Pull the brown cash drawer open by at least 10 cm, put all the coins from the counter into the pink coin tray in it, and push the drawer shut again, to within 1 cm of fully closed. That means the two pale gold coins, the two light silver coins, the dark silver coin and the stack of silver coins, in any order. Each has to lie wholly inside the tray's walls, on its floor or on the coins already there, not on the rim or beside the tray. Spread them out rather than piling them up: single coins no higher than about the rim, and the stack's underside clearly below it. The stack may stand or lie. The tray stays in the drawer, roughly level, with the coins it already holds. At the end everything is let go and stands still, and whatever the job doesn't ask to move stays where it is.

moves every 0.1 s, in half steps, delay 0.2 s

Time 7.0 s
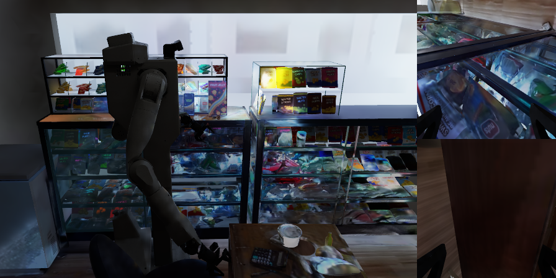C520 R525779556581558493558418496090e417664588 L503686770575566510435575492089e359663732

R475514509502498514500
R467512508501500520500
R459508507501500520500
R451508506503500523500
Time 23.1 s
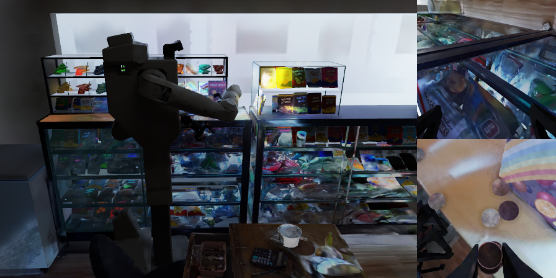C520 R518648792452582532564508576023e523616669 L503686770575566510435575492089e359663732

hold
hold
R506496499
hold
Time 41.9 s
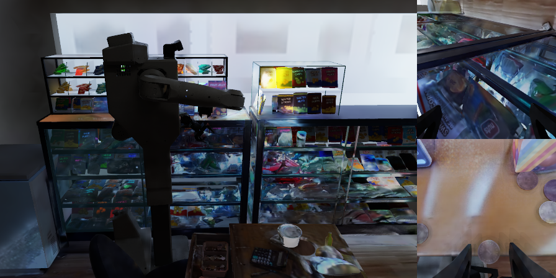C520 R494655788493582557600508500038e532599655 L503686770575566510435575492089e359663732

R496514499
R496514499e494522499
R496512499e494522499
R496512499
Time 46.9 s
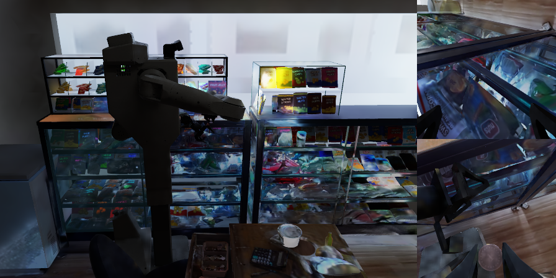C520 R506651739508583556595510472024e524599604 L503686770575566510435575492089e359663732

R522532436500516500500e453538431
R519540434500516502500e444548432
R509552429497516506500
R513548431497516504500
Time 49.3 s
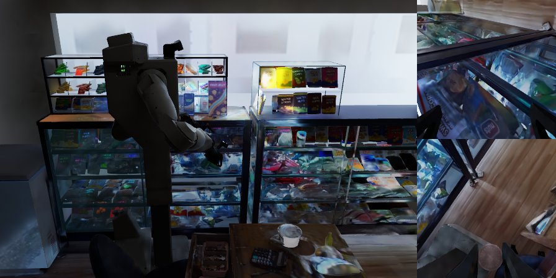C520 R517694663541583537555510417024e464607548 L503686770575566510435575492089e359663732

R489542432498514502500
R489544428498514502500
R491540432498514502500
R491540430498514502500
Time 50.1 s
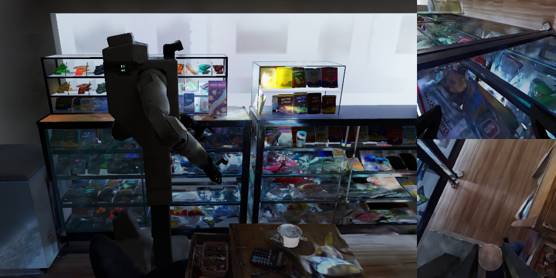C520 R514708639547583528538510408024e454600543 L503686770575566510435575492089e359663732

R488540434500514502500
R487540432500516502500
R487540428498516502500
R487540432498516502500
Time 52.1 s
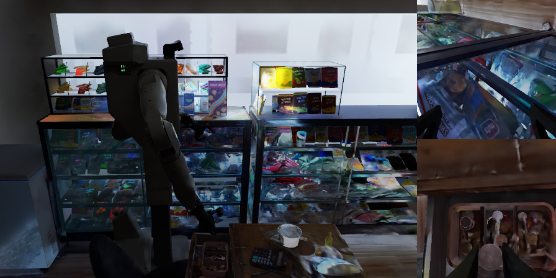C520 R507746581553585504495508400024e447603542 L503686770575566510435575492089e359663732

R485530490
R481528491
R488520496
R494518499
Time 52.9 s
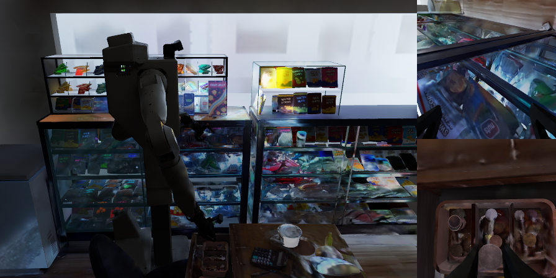C520 R507753577553585503494508400024e446608544 L503686770575566510435575492089e359663732

R497504504
R497504504
R496504503
R496504503
R497502504
hold
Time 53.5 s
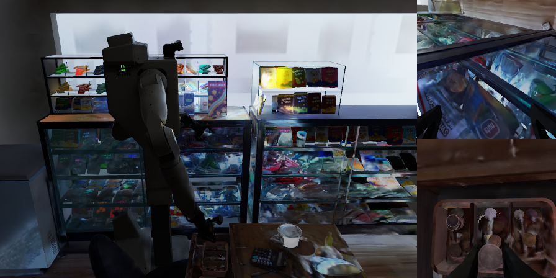C520 R507754577553585504494508400024e446609544 L503686770575566510435575492089e359663732

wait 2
R514522500
R526546499
R534564502
R533564510
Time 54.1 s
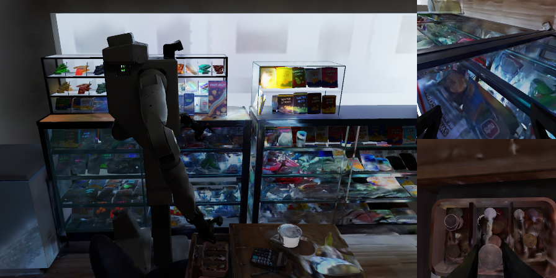C520 R508758576553585503495507400024e447613546 L503686770575566510435575492089e359663732

R529554510
R523540507
R518532504
R512528502
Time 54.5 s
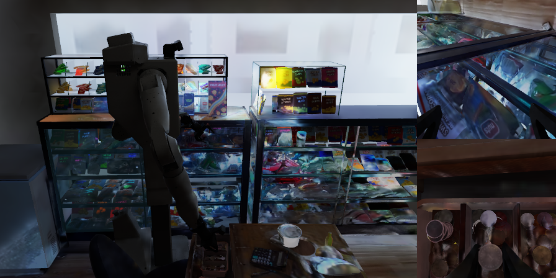C520 R511771577552585504495508400024e449623551 L503686770575566510435575492089e359663732

R508524499
R506520503
R506518503
R506516503
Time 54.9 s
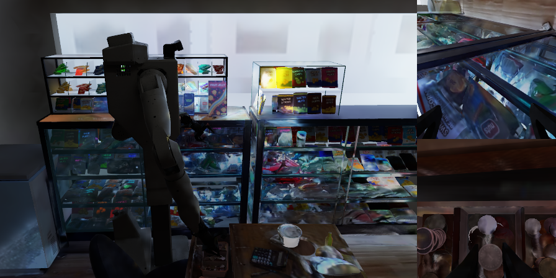C520 R512775577552585504495508400024e450628554 L503686770575566510435575492089e359663732

R504514501
R504514501
R504510501
R504504501500502500514e492508503
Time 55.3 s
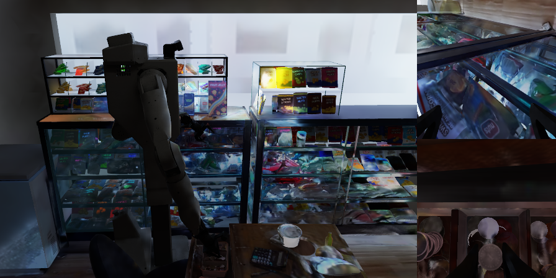C520 R513778577553585504495508400024e450630555 L503686770575566510435575492089e359663732

R506500501500502500510e492504501
R498502500500500500505
R494502499
R496502499
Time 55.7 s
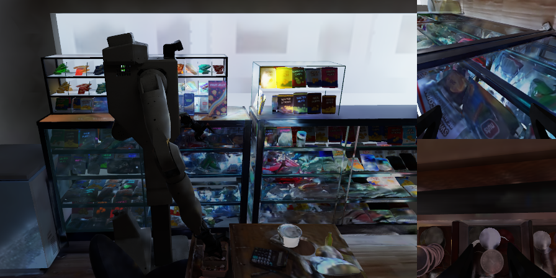C520 R515778577554584504493508401034e450631556 L503686770575566510435575492089e359663732

hold
hold
hold
hold
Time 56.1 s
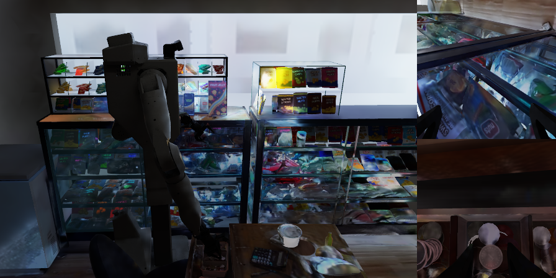C520 R514778577553585504494508401034e450631555 L503686770575566510435575492089e359663732

R500484498
R499468496
R499452494
R502444484
R504420486
R503398496
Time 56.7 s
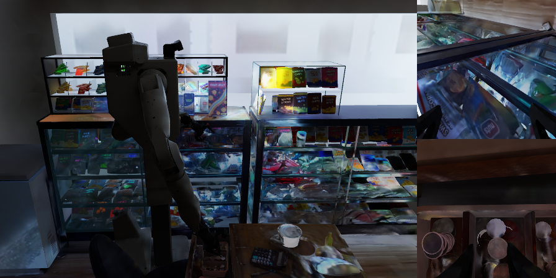C520 R512770578552585504494509401034e448623551 L503686770575566510435575492089e359663732

R506384519500496500500
R514382534500492498500
R517398567500486498500
R515414589500482498500
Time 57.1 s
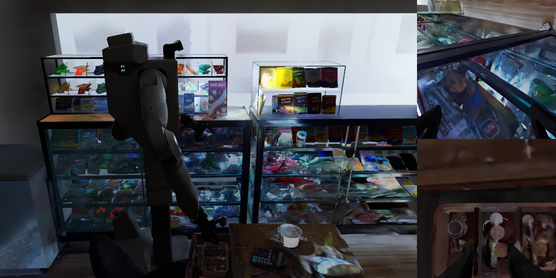C520 R511752582551586505497508400034e447611545 L503686770575566510435575492089e359663732

R514426607502478498500
R514426609504478499500
R517426603503480496500e496492497
R517426599501480496500e496496497
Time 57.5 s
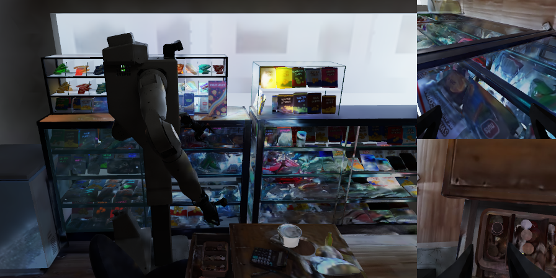C520 R512738602550586514511509401034e447604542 L503686770575566510435575492089e359663732

R505428603500478498500
R485436611501478504500
R492440606502480502500
R510430606502480498500
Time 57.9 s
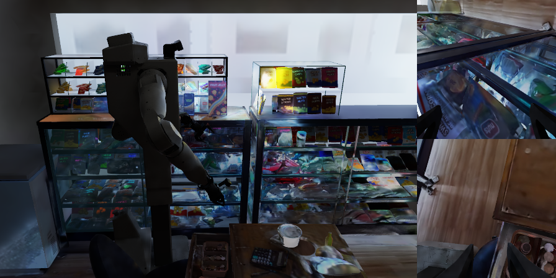C520 R515723622548585521526509404034e448604543 L503686770575566510435575492089e359663732

R518426611503478496500
R517424613503478496500
R513426613503480496500
R511428612504480499500
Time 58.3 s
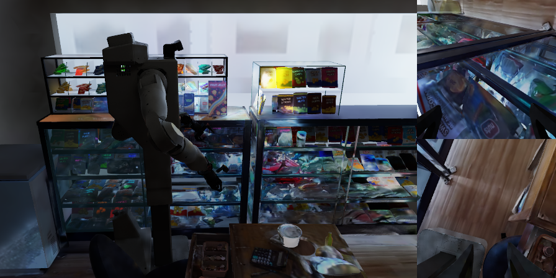C520 R516710644544585528541509409034e452609545 L503686770575566510435575492089e359663732

R511426614504480499500
R514426611503482496500e528560534
R509426614504482499500e529566540
R497432615504482501500
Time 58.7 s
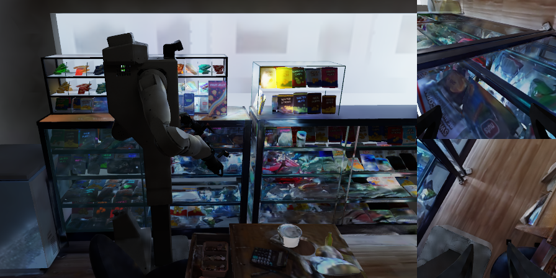C520 R519697662542584534552508415034e458616550 L503686770575566510435575492089e359663732

R483442615503478504500
R499430615504478499500
R507422616504478497500
R509418614504478497500
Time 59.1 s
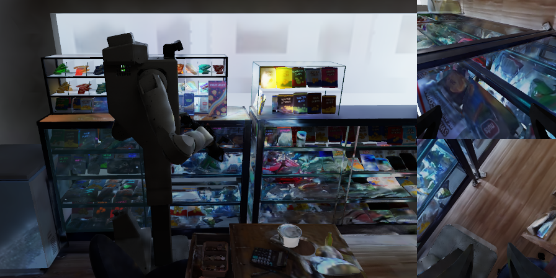C520 R517686683535585539563509423034e466628560 L503686770575566510435575492089e359663732

R501420615504478499500
R499422615504478499500
R497420617504474499500e601508588
R497420617504474497500e609488589
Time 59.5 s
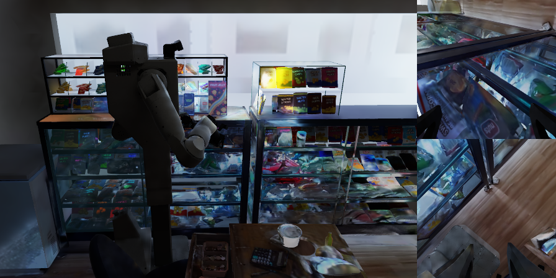C520 R517672704530584545574510433034e479636574 L503686770575566510435575492089e359663732

R503416615503474496500e618476598
R501408629503472496500e622472615
R496402639503472496504e623466627
R492404636503472496500e616456628
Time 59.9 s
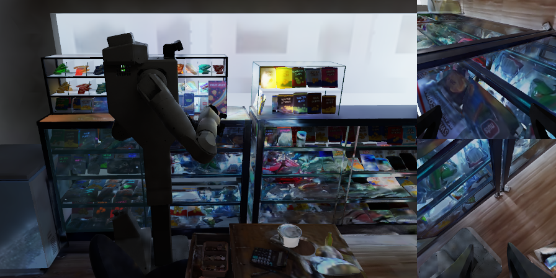C520 R517659724523583551583511445034e497636591 L503686770575566510435575492089e359663732

R492420620503476496500e600448614
R494436606503478496500e586446600
R494450590501482496500e569446586
R496462580501486496500
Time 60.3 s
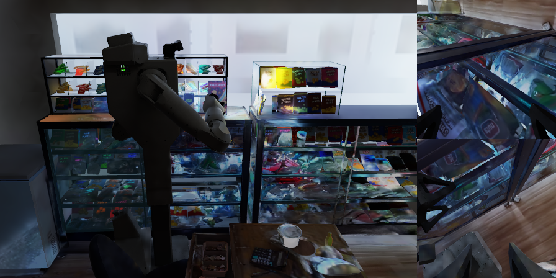C520 R515647744516582554590510458037e512630609 L503686770575566510435575492089e359663732

R494474576502486498500
R490482573500486500500e542452566
R486492575500486500500e544442566
R494488580501486496500e543438570
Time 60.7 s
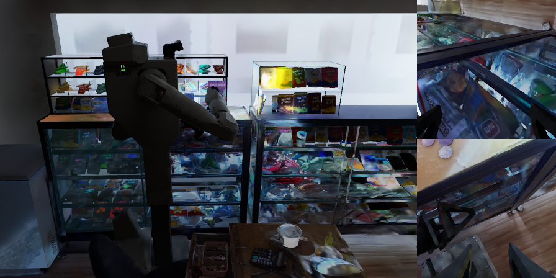C520 R512646758510583555594511467037e521622624 L503686770575566510435575492089e359663732

R501480583503486494500
R496488580503486496500
R490502575500486500500e521458569
R486510573500488500500e523446568
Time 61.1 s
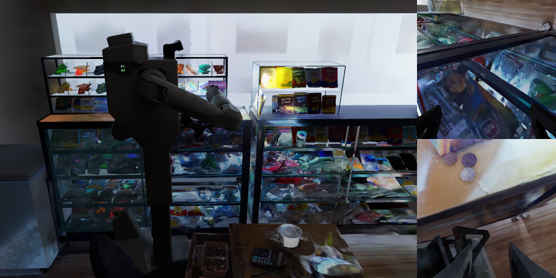C520 R513642772508582557596509475037e526615635 L503686770575566510435575492089e359663732

R495504572501492496500
R505492569503496494500
R499502556e511456552
R495506542e515444540
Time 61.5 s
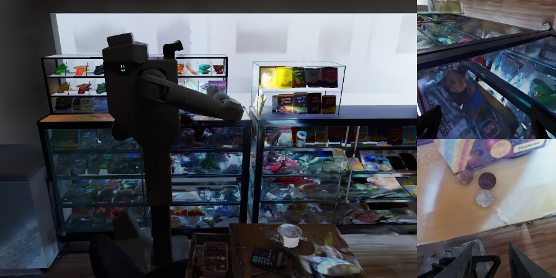C520 R510647786504582557598509481037e529609648 L503686770575566510435575492089e359663732

R502500531500496498500
R506490529
R505498523e507464523
R502504518e507460521
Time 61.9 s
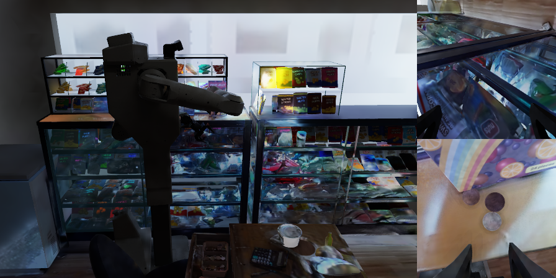C520 R510649792502582558598509483037e530603655 L503686770575566510435575492089e359663732

R502498514
R504496517
R500500516
R498502516e502484516
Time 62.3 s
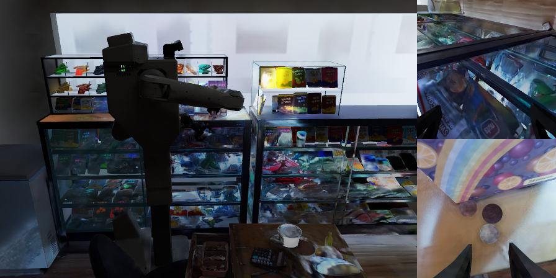C520 R511650795503582557598508483037e531599658 L503686770575566510435575492089e359663732

R499500510e503484510
hold
R502496500
hold
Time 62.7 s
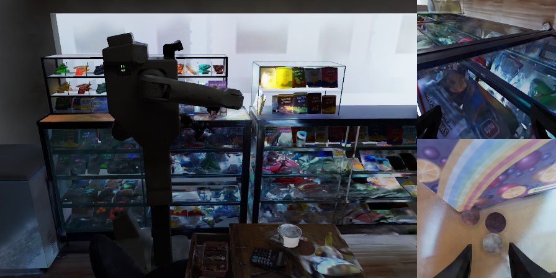C520 R510650797503582558598508483037e531598660 L503686770575566510435575492089e359663732

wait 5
R500512502
R499526504
R501520504
R499522504
R495522505
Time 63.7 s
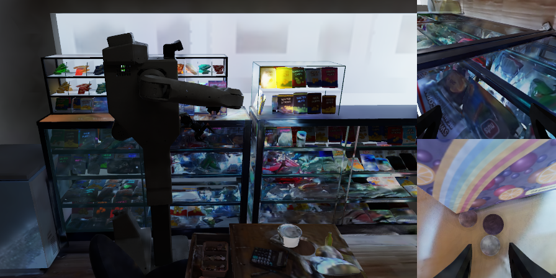C520 R511652797503582557598509482037e531599660 L503686770575566510435575492089e359663732

R495524505
R496516503
R496510503
R497510504
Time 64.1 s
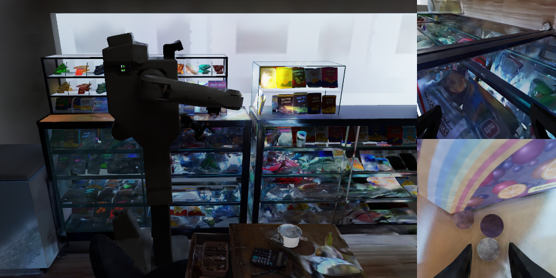C520 R511655798503582557598509483037e530600661 L503686770575566510435575492089e359663732

R498514502
R498516502e494522501
R496516501e492526501
R494520499
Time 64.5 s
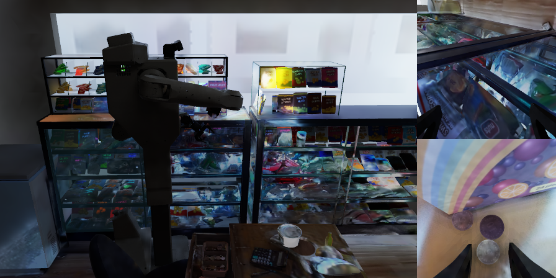C520 R511657798503582558598508483037e530601661 L503686770575566510435575492089e359663732

R500500500
R500500500
hold
hold
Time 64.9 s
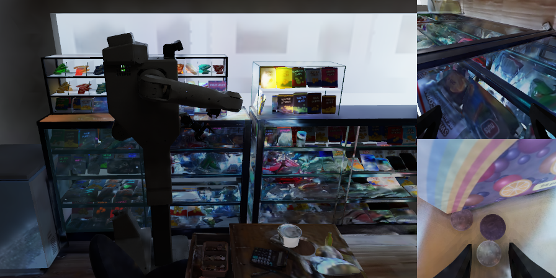C520 R511658798503581558598509483037e530602661 L503686770575566510435575492089e359663732

R500504500
R500508500
R498510500
R496514499498502500500
R498512500e496516503
R498508500e496514501
R496508499
R496508499
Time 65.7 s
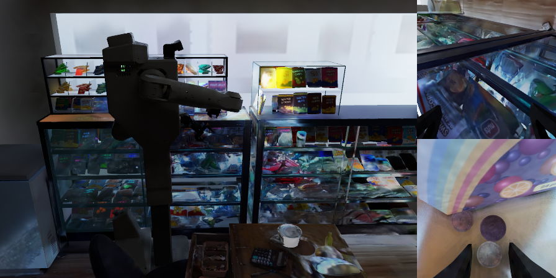C520 R511658798503581558598509482037e530603661 L503686770575566510435575492089e359663732

R496508499
R496508499
R496508499
R496508497
R496508499500500500495
R498508500500500500495
R496508497500500500492
R496508497498500502492
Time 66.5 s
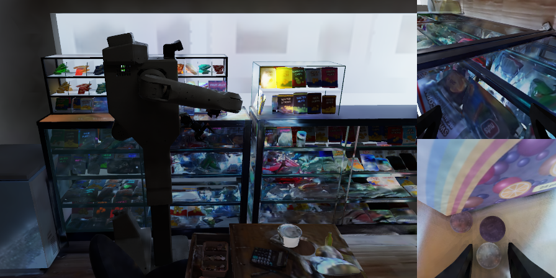C520 R511658799504581558598508482032e529604661 L503686770575566510435575492089e359663732

R496508497498500500492
R500508498498500500492
R502496498498500500492
R501484496498500500495
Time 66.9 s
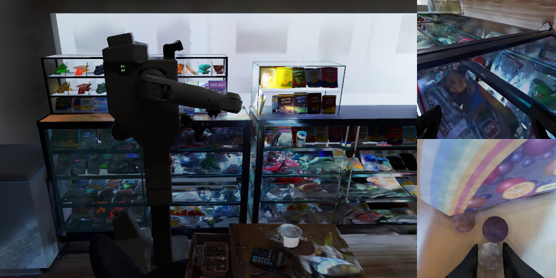C520 R510658799503581558598509482024e529604661 L503686770575566510435575492089e359663732

R503466496498500498495
R502450498500500498506
R498464500
R504476503
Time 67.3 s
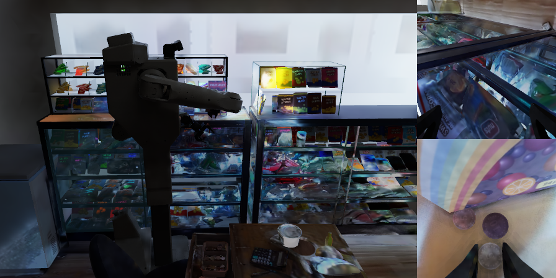C520 R509655798503582557598509483024e529603661 L503686770575566510435575492089e359663732

R504492501
R502496498
R502496498
R502496498
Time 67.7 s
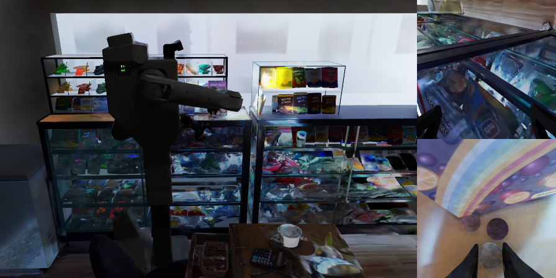C520 R510652798504582558598508482024e530601660 L503686770575566510435575492089e359663732

R502496500
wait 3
R499490476
R498480451
R503476432
R512478425500504500500
R512478427
R510486427500508500500e507482428
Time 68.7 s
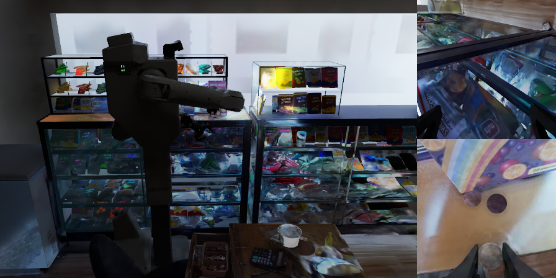C520 R509649787503582557598508482024e532599651 L503686770575566510435575492089e359663732

R512494425500512500500e503488428
R514494427500514500500
R514502423500514502500
R512504423500514502500
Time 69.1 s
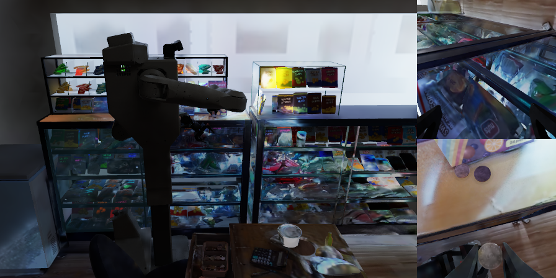C520 R511645773508582557597508476024e532597637 L503686770575566510435575492089e359663732

R510506423500514500500
R510510423500516500500
R510514425500516502500
R508516424499516504500
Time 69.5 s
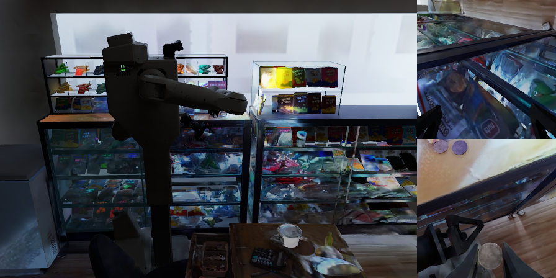C520 R513645758514582556594507466024e531597623 L503686770575566510435575492089e359663732

R508522424500516502500
R508524426500516502500
R508528426500514502500e463536427
R509530429500514502500e459542426
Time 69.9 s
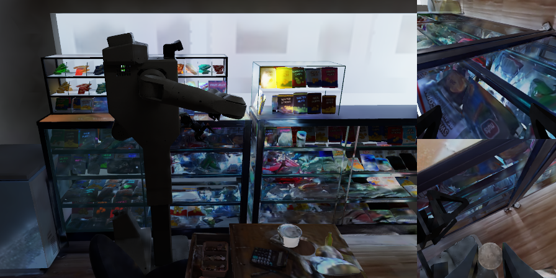C520 R515648744518582554590508456024e526599609 L503686770575566510435575492089e359663732

R506540426500514502500
R505536430500514502500
R507536432500516500500
R509540433500514500500e444544434
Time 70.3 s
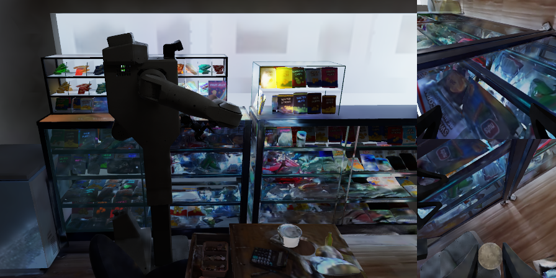C520 R516654730522583552585509449024e519605596 L503686770575566510435575492089e359663732

R505544434500514502500e438552435
R497556427499516506500e434550435
R499556427497518504500
R503548432500518502500
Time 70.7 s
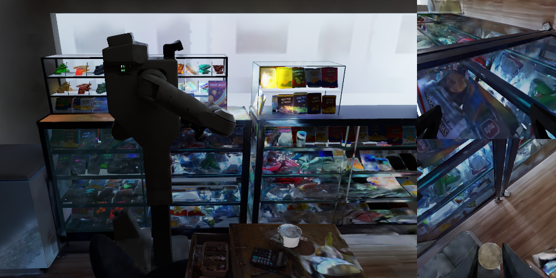C520 R517662718527583549580509440024e510609584 L503686770575566510435575492089e359663732

R502544436500516500500
R500544436500516500500e434530449
R498546435500516502500e428534450
R487558430499518504500e426532450
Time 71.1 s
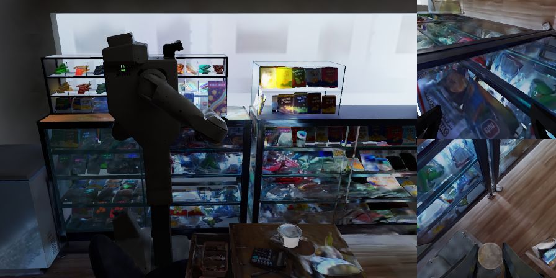C520 R519669705534583545572508432024e499613573 L503686770575566510435575492089e359663732

R488560426497518504500
R491554430497516504500
R494546437500514502500
R496546437500514500500e436506461
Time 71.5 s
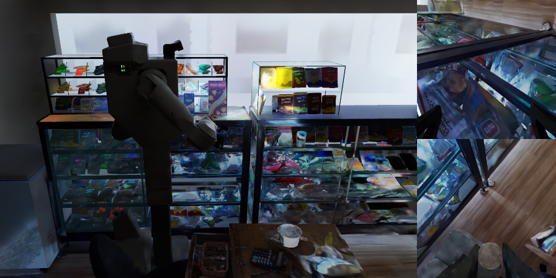C520 R518680692538583541563509423024e486616564 L503686770575566510435575492089e359663732

R494548435500514500500e434508463
R483560431499514504500e434506463
R483562427497516504500
R489554432498514502500
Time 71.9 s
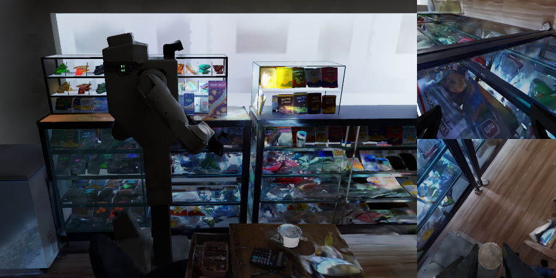C520 R517688680541583537556509418024e476616557 L503686770575566510435575492089e359663732

R490548438500512502500
R488548436500512502500
R488550434498514502500e453492476
R485552433498512502500e452494480
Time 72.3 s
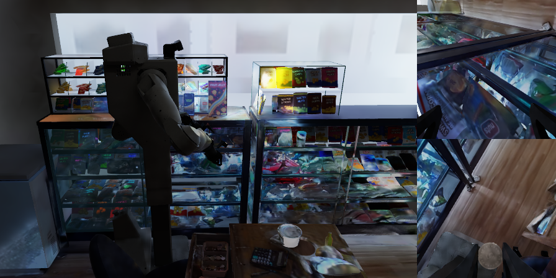C520 R516696669544583534548509413024e468614552 L503686770575566510435575492089e359663732

R480556435498512502500
R481556431498512502500
R486550436500512502500
R486550436498512502500
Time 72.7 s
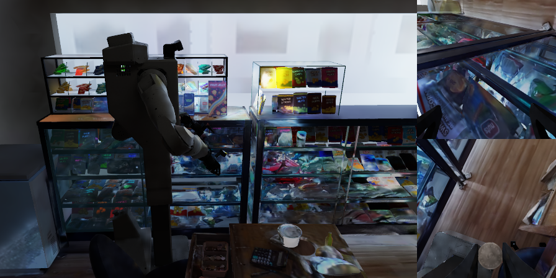C520 R514705657547583530540510409024e461611549 L503686770575566510435575492089e359663732

R484550435498512502500
R484550439500512500500
R484550437498514500500
R482550437498514502500
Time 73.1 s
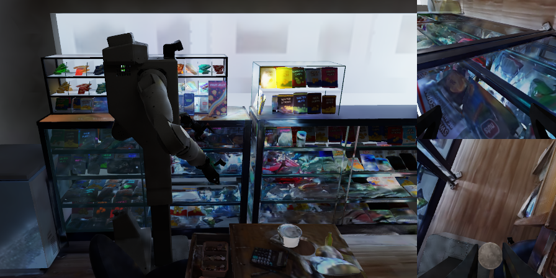C520 R512714645549583525532510406024e457609546 L503686770575566510435575492089e359663732

R482550439500512502500
R484550437500512502500e473500492
R484550435498514502500e474502495
R475556432498516502500
